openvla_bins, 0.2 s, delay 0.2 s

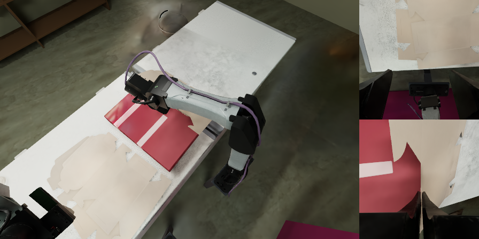R -48 -64 713, -3 -13 99, 52 -85 -10, 2. L -304 253 405, -34 8 94, 70 -64 31, 87. Camera 777, 0 -42 -91

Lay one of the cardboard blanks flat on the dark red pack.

117 140 125 127 127 129 0 128 128 128 128 128 128 255
